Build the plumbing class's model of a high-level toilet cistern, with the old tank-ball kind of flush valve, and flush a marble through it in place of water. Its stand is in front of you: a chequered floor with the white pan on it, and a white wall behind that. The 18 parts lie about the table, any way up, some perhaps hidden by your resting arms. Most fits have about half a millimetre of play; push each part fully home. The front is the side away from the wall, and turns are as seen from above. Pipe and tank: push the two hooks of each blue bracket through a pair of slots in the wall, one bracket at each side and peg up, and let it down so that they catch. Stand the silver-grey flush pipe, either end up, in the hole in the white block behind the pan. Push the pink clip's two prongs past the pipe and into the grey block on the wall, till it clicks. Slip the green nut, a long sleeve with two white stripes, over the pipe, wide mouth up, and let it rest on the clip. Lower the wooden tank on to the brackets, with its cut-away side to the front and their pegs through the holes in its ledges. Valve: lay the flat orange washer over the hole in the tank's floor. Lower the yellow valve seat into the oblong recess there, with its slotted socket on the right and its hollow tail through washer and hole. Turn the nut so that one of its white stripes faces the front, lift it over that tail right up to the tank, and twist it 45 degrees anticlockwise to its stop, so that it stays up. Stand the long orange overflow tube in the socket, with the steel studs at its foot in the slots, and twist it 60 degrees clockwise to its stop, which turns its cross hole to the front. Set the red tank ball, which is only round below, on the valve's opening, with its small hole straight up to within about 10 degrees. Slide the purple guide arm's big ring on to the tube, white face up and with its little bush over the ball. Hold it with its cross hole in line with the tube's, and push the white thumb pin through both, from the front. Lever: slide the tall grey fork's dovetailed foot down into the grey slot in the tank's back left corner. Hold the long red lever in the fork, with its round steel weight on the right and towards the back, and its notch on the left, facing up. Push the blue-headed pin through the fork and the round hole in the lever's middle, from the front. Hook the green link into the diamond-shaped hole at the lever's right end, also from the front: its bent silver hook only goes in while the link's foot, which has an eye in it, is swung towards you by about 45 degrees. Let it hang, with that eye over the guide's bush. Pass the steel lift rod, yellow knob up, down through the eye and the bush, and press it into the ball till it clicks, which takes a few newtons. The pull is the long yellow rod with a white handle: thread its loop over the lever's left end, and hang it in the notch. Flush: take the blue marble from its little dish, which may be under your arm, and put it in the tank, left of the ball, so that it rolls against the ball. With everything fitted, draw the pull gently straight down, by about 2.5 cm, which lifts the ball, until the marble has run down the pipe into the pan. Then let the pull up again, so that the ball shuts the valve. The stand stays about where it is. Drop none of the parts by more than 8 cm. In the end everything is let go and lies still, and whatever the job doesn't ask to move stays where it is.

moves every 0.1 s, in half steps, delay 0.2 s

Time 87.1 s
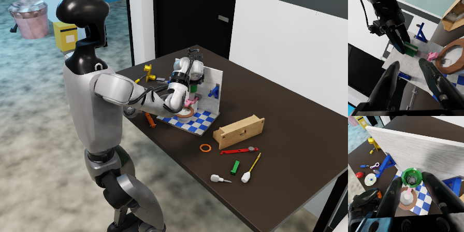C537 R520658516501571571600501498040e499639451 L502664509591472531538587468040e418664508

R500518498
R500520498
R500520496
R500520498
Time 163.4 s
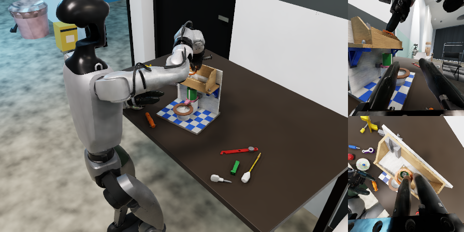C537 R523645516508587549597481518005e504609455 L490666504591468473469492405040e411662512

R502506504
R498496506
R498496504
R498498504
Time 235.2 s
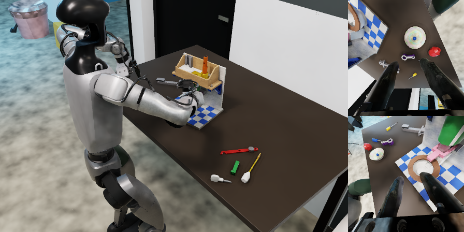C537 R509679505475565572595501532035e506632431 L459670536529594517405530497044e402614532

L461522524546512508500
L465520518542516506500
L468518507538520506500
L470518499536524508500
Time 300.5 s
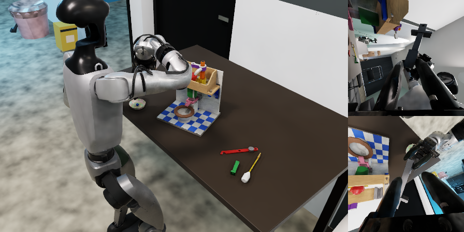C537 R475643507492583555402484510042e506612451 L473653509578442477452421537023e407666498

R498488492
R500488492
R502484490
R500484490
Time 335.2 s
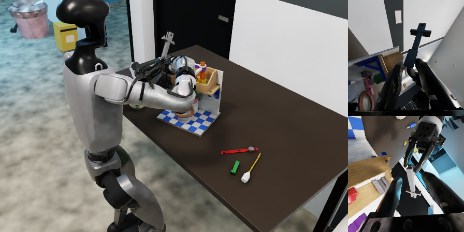C537 R492641520467541585412454488042e508624438 L489645528584451522456414475023e418668487

R496500504
R496500504
R496500504
R496500502
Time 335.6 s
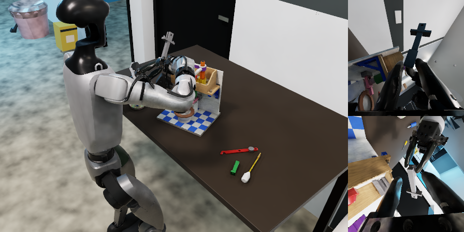C537 R492641521468541585412454489042e508624438 L489645528584451522456414475023e418668487

hold
hold
R498500500502500500460
R498500500502500500460
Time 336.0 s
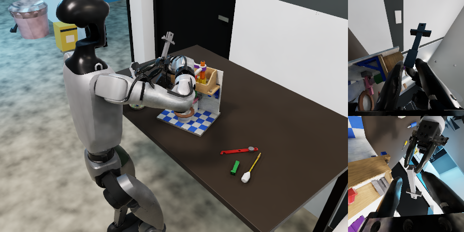C537 R492641521468541585412455488042e508624439 L489645528584450522456414475023e418668487

R498500500500500500473
R500502500500500500493
hold
hold
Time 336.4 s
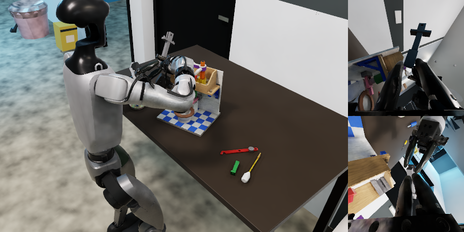C537 R492641521468541585411455488000e508624439 L489645528584450522456414475023e418668487

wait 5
R500500500500500500540
R500500500500500500540
R500500500500500500531
R500500500500500500512
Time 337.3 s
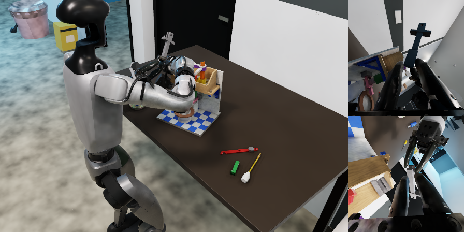C537 R492641521468541585411455488021e508625439 L489645528584450522456414475023e418668487

hold
hold
hold
hold
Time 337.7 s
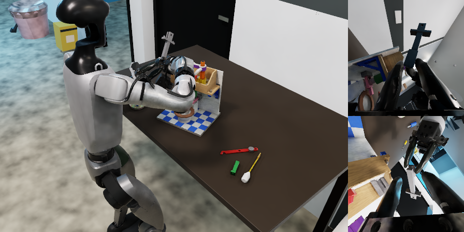C537 R492641521468541585411455488042e508624438 L489645528584450522456414475023e418668487

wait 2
R505494488
R511488473
R511482467
R507482470
R505486476
R503490484
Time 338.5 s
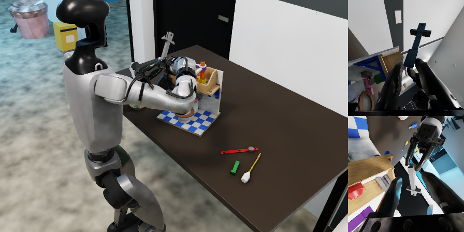C537 R494640517468541585411456488042e508623435 L489645528584450522456414475023e418668487

R501490486
R503492486
R505490484
R505490484
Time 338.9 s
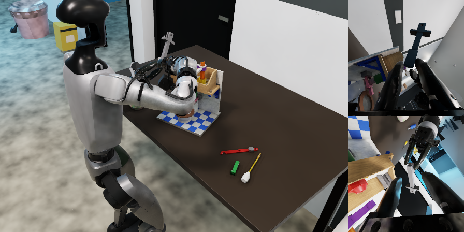C537 R494638515468541585411456488042e508622432 L489645528584450522456414475023e418668487

R505490484
R503494488
R502496494
R502498496
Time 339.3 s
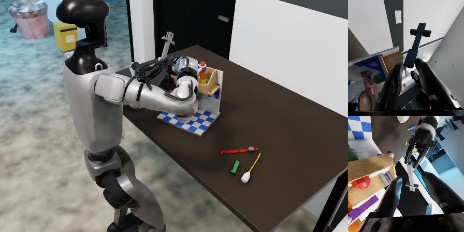C537 R495637512468541585411456488042e508621430 L489645528584450522456414475023e418668487

R502498498
R502498498
R504498498
hold
hold
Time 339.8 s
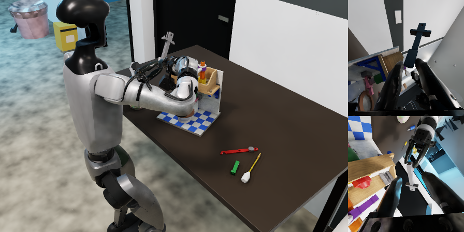C537 R495637512467541585411455488042e508621429 L489645528584450522456414475023e418668487

hold
hold
R495504514
R489510529
R488518537
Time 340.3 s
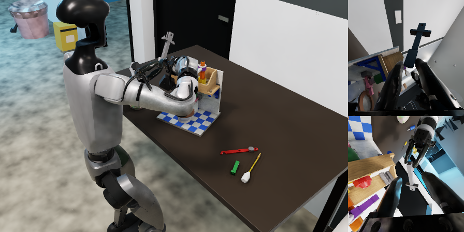C537 R495637512467541585412455488042e508621430 L489645528584450522456414475023e418668487

R490522538
R491520532
R491516530
R495512522
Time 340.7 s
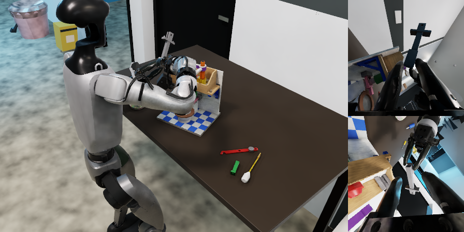C537 R493639518467540585412454487042e508623435 L489645528584450522456414475023e418668487

R495508516
R498506508
R496504506
R498502504
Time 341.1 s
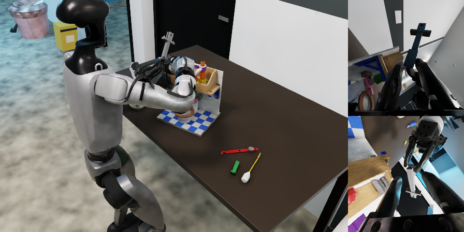C537 R492641521467541585412454488042e508624438 L489645528584450522456414475023e418668487

R496502502
R496502502
R496500502
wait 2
R498500500500500500460
